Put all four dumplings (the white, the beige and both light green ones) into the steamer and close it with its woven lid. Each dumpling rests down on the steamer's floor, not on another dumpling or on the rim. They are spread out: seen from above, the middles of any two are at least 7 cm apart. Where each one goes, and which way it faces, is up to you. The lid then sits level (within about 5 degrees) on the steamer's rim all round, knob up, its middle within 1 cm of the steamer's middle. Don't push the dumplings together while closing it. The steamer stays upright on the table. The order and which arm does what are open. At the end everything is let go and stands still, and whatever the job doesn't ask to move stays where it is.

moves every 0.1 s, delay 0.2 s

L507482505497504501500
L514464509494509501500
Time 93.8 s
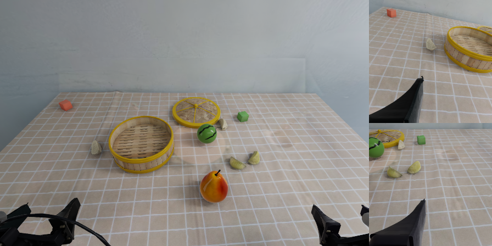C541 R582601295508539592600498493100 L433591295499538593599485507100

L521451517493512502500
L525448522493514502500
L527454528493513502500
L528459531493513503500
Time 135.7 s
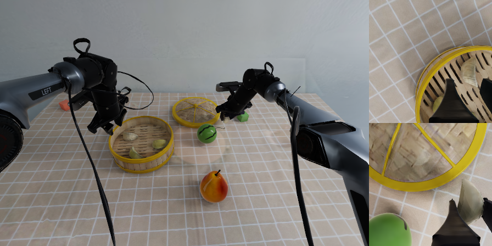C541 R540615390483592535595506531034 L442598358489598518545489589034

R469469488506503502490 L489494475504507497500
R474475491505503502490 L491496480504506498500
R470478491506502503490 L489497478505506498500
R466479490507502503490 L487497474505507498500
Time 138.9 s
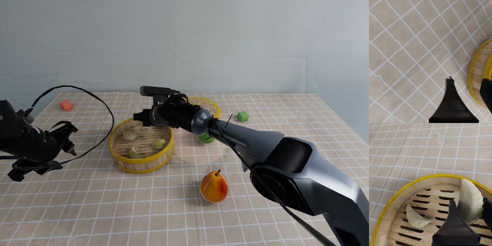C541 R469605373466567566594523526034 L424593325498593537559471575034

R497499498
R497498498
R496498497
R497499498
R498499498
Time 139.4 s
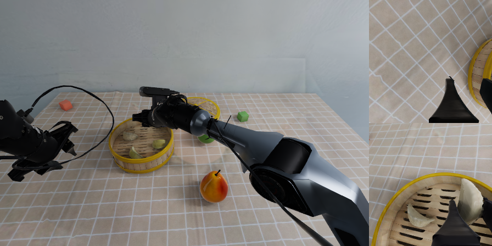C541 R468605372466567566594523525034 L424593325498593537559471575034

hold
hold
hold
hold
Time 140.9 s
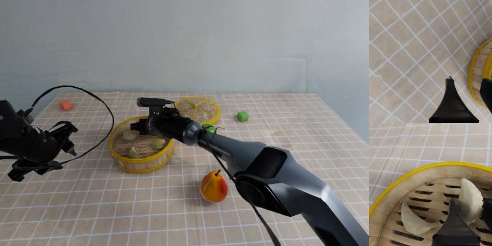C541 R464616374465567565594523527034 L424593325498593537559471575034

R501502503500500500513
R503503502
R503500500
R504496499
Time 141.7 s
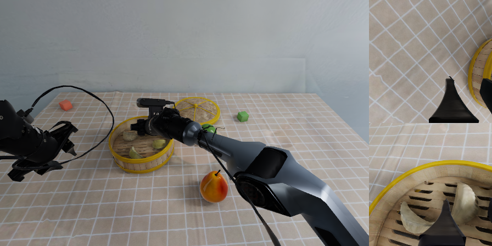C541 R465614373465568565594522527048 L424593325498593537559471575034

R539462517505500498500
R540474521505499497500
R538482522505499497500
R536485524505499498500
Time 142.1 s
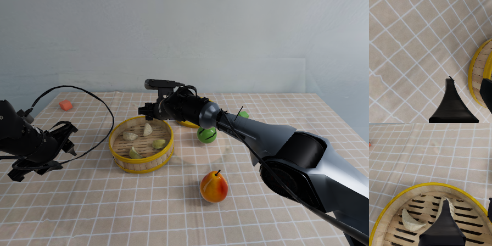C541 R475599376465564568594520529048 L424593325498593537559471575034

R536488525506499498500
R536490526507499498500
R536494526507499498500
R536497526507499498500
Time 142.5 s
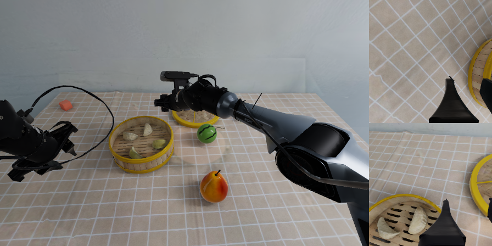C541 R486596384466562571594516531048 L424593325498593537559471575034

R535501526507500497500
R535505526507500497500
R533510525507499497500
R532517524507499497500
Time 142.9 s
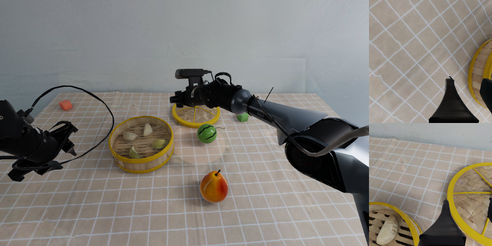C541 R498596393468558575594510533048 L424593325498593537559471575034

R528525521506499497500
R523527516505499497500
R519525512504499497500
R512516508
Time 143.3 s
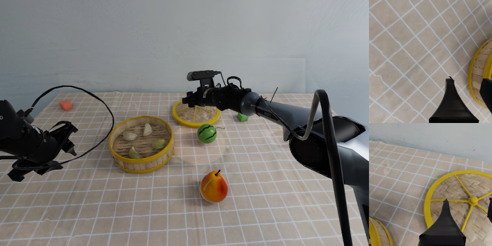C541 R508601400468553579594504535048 L424593325498593537559471575035

R509513507
R508512506
R508513505
R509513504
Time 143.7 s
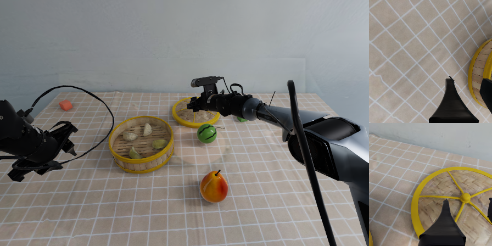C541 R511606402468551580593501536048 L424593325498593537559471575035

R509512504500501500500
R508512504
R508512504
R508512504501502500500
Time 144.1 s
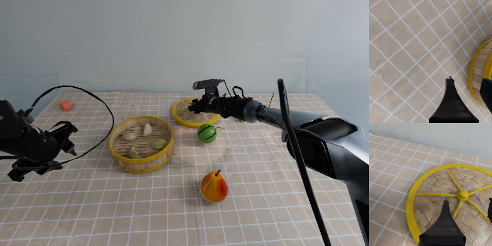C541 R513609403468551580593501536048 L424593325498593537559471575035

R507509503
R505506502
R504504502
R504504502
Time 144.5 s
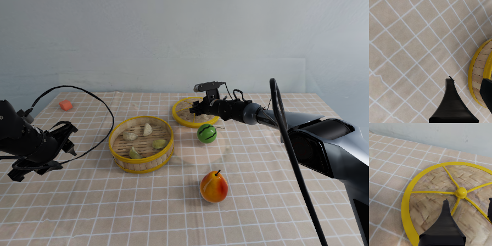C541 R514611404469550581593501536048 L424593325498593537559471575035

R504504501
R503503501
R503503501
R502503501
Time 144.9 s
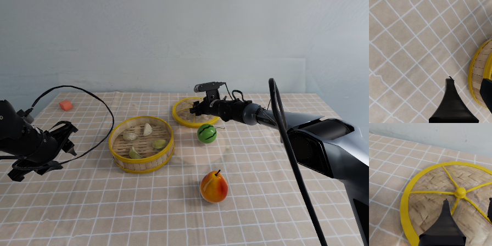C541 R514611404469550581594501535048 L424593325498593537559471575035

R501502501
R501500500
hold
hold
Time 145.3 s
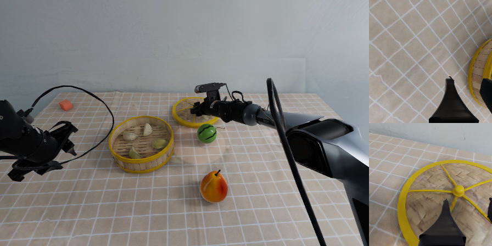C541 R515612404470550581594501535048 L424593325498593537559471575035

hold
L507500511499502500500
L515500522499504500500
L520501531497503501500
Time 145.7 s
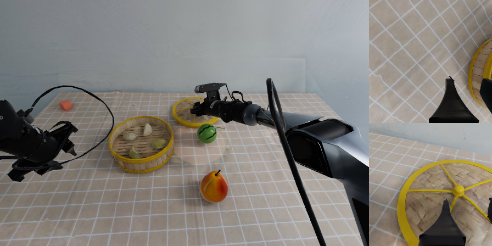C541 R515613404470550581594501534048 L424593325498593537559471575035

L522503533496501501500
L521504532495499501500
L520506531494498502500
L520506530494498502507
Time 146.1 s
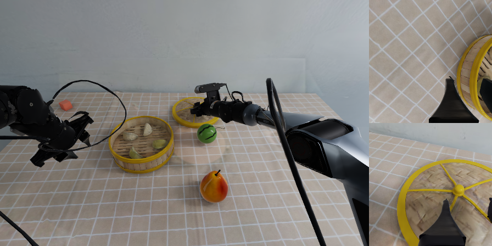C541 R515613404470550581594501534048 L431594335500594535561472574035

L520507530494498502507
L520508530494497503515
L520508529494496503512
L520509529494496503516
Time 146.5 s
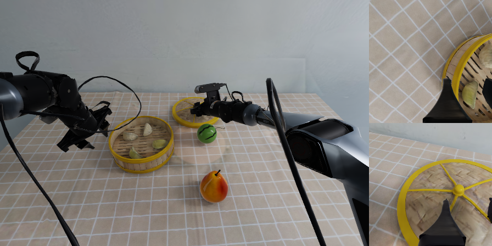C541 R515613404470550581594501534048 L437597346498596530560477577044

L519509529494496503511
L517509526494496504508
L515509522495496504500
L512507517496496504500
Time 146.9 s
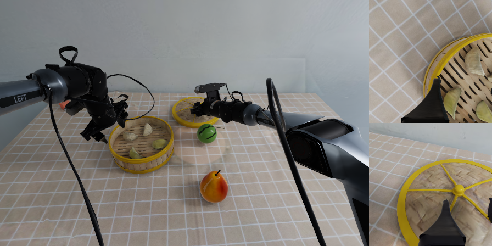C541 R515613404470550581594501534048 L444600356495597524557483580063

L507504510497498503500
L505503507498499502500
L505503507
L505504507
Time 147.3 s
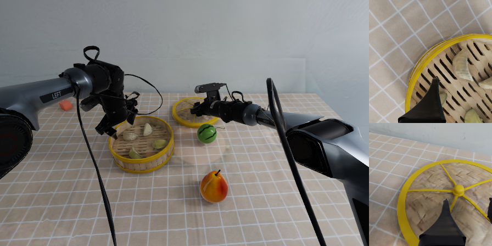C541 R515613404470550581594501534048 L448603362493598521555487583065

L506504506
L505503506498499502500
L505502506
L504502505
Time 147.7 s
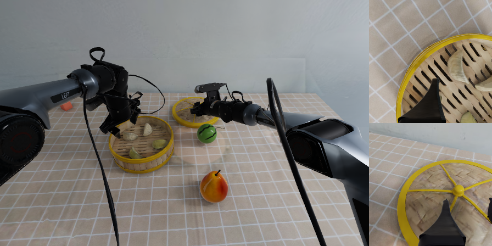C541 R515613404470550581594501534048 L450605365492598520555487583065

L503502503
L502501501
hold
hold
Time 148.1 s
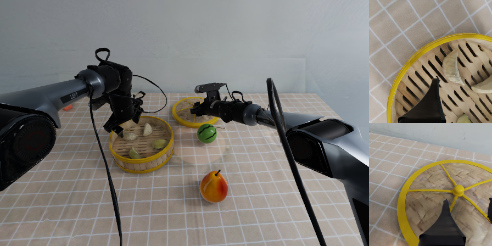C541 R515613404470550581594501534048 L451606367492598519554488583065

hold
hold
hold
hold
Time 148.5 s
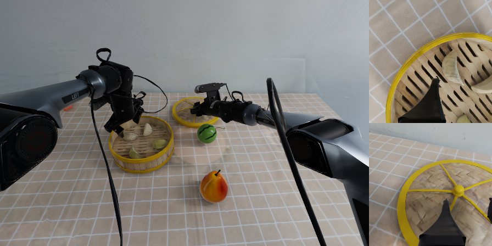C541 R515613404470550581594501534048 L451606367492598519554489583065

hold
hold
hold
L499501500499494497494
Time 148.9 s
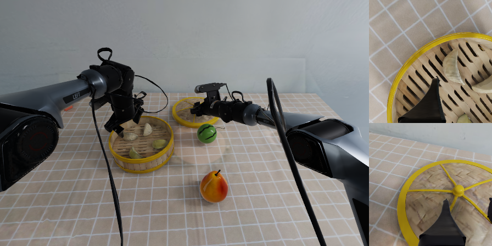C541 R515613404470550581594501534048 L451606367491598519554489583065

L498502500497488493494
L496504499496483490485
L496506498496481488488
L496508498496480488491
L497509499496480488495
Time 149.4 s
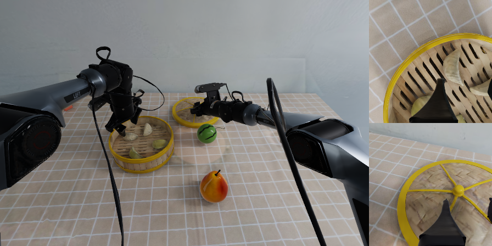C541 R515613404470550581594501534048 L450607367494599516544489589051

L498516500495482489500
L499523501495485491500
L500523501496491494500
L501519502498495496500
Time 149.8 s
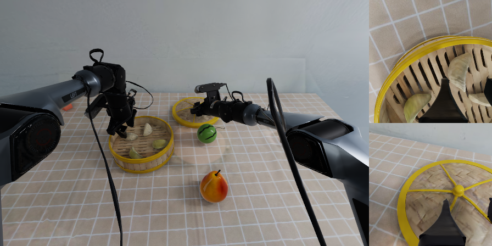C541 R515613404470550581594501534048 L449611366501599511524489597045

L501512502500498498500
L501509503
L500508502501499498460
L500507502500499498460
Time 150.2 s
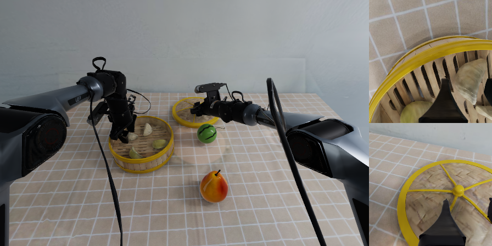C541 R515613404470550581594501534048 L449616366503600507518492598045

L500505501500499498471
L500504501500499498479
L500504501500499498479
L500504501500499498479
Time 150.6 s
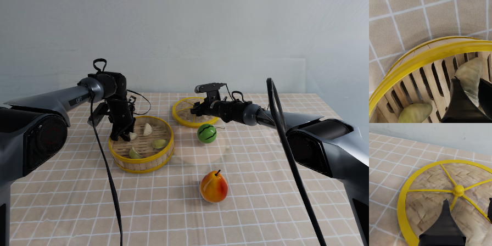C541 R515613404470550581594501534048 L449617366503600508518492598022

L499501500
L499498500
L496497497
L494497495
L492499493
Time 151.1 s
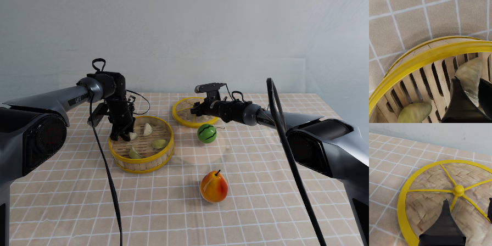C541 R515613404470550581594501534048 L449617366504600507517492598022

L491500492
L493502494
L495503496
L496503497499500500520
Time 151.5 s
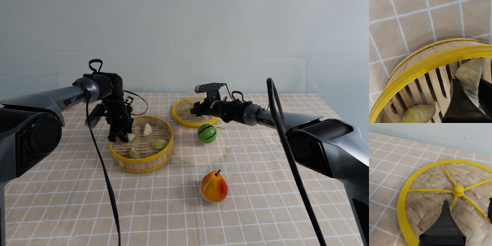C541 R515613404470550581594501534048 L448617365505600508517491598022

L496503497499500501520
L496503497499500501515
L497501498
L498496498
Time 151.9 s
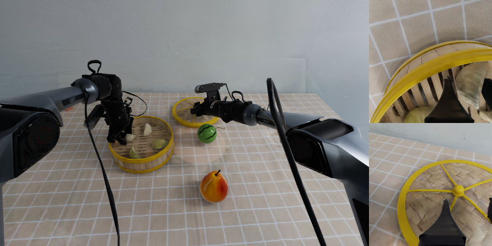C541 R515613404470550581594501534048 L447618364505600508517491598039

L498492498
L498475497502500500500
L497456496504501500500
L492447487506504500500
L487447478508508501500
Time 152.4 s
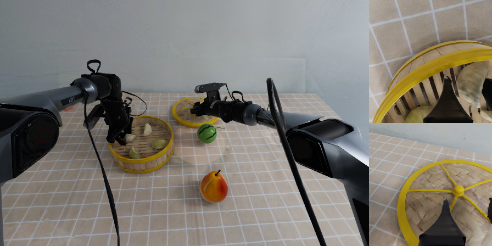C541 R515613404470550581594501534048 L447616364505600508517491598040

L482460471507510502500
L481472468507510503500
L481481468508510503500
L480483469509510503500
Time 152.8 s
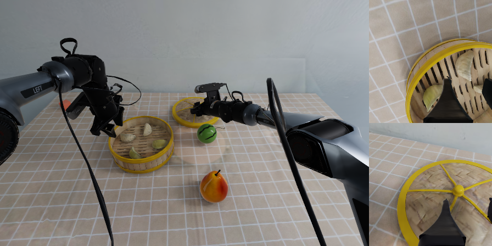C541 R515613404470550581594501534048 L443601357505599514524485596040

L479485470510509504500
L479487469511509504500
L480489469511508505500
L479490469511508506500
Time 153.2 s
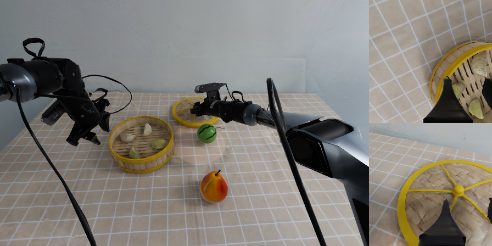C541 R515613404470550581594501534048 L437596345504598521534479592040

L480492472510507506500
L482494476509506505500
L485495480508505505500
L490495488506504504500
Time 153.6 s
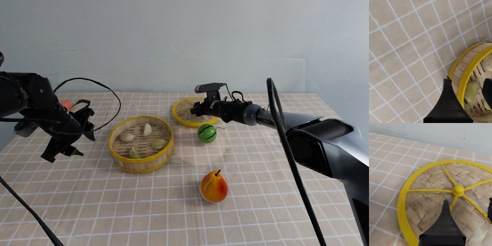C541 R515613404470550581594501534048 L431594334502595530541472587040

L492496491505502503500
L492497492504501502500
L492498491503500502500
L493498492503500502500
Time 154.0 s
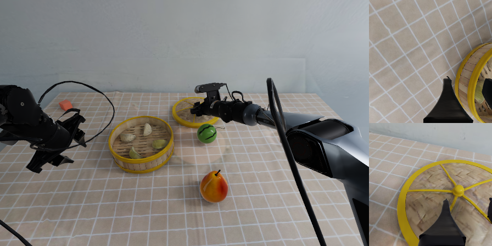C541 R515613404470550581594501534048 L428594329501594534544469584040

L494497493503500502500
L494497494503500502500
L494497494503500502500
L494498495503501502500
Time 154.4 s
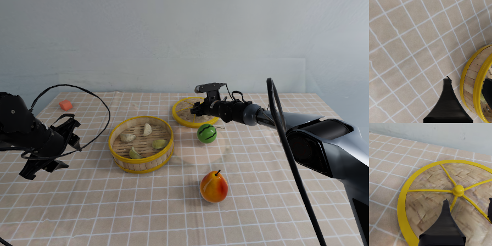C541 R515613404470550581594501534048 L426594326500594535544468584040

L495497497503501502500
L497497500502501502500
L498496501
L498496501
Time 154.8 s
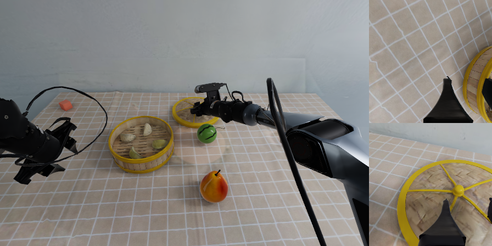C541 R515613404470550581594501534048 L425594324499593536544468584040

L498496501
L498496501
L499497501
L499498501
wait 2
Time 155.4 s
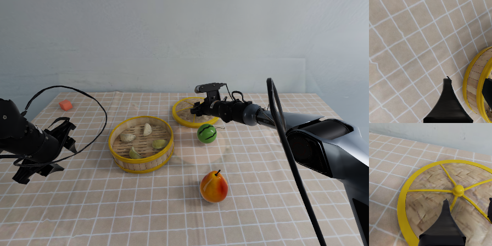C541 R515612404470550581594501534048 L424594324498593537544468584040

hold
hold
R495505509500499500487
R491510517500499499487
R489515521499499499491
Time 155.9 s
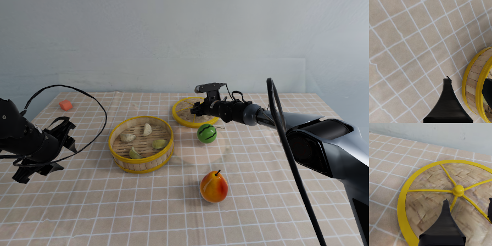C541 R515612405470550581594501535046 L424593325498593537544467583040

R490522519497499499500
R492522514496499499500
R494519511497499499500
R496515507
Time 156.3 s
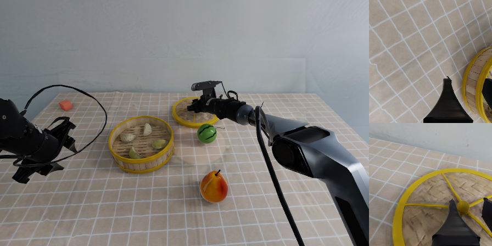C541 R512614412469548582594500535035 L424593325498593538544467583040

R498512505
R499510502
R499509501
R499509500498500499466
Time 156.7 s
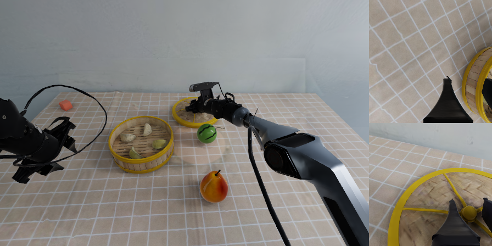C541 R510617414468549581593500536034 L424593325498593538544467583040

R500509499498500500466
R499509499497500500480
R499509499497500500485
R500509498498500500485
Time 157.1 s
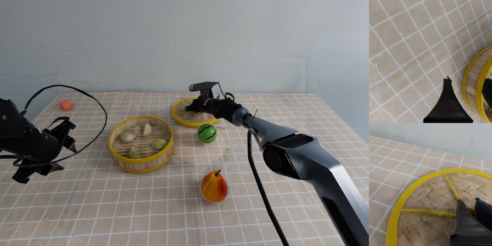C541 R510617415468549582593500536016 L424593325498593537544467583040

R500508498498500500485
R500508498
R500507498
R500507498
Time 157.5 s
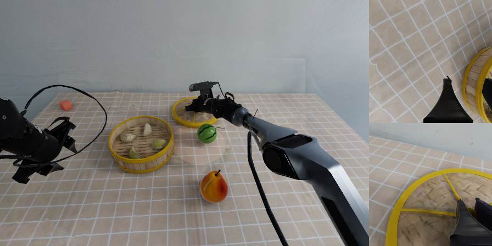C541 R510617415468549581593500536016 L424593325498593537544467583040

R500507498
R500499498
R500492498
R499473498
R499455498
R494439493500499500490
R488426490503498500490
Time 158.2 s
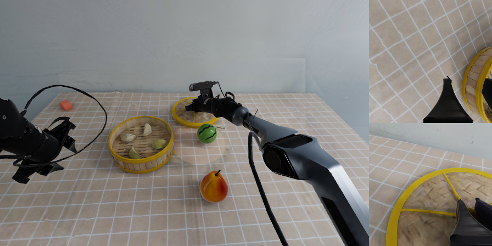C541 R510616414469551580593501536016 L424593325498593537544467583040

R480422484506496501490
R472423478508495502490
R467434473509494502490
R466447472508493502490
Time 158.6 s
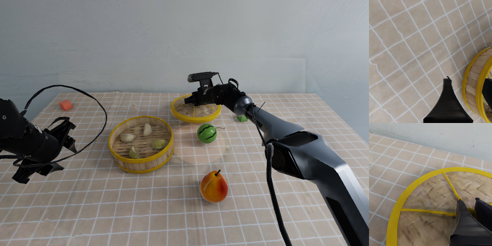C541 R508605410468557576593502537016 L424593325498593537544467583040

R467457472508493502490
R468459473508493503490
R468460473509493503490
R467459473509493504490
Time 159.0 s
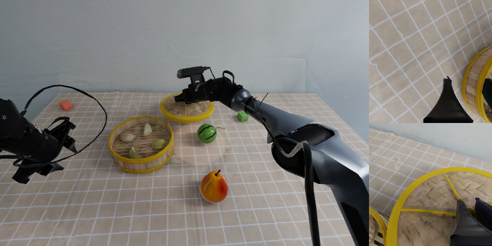C541 R498599399463558573590502544016 L424593325498593537544467583040

R466461473509493504490
R466463473509493504490
R466466473509492504490
R466467473509492504490
